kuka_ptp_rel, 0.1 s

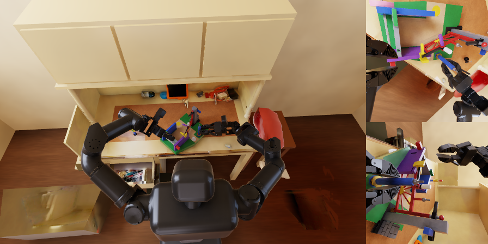R joints 105 -131 -76 -71 -72 -23 52, 527 -106 99, 12 96 -26, 99 -13 0, 17. L joints 50 137 46 -100 117 42 -26, 440 87 164, -3 -64 -76, -73 -51 46, 17. Camera -165 36 1249, 55 -2 -83, -5 -100 -1

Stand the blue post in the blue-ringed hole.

R: PTP_REL {A1 -0.04, A2 1.13, A3 0.24, A4 -2.15, A5 0.37, A6 0.40, A7 -2.65}
R: GRIP(0.0)
L: GRIP(17.4)
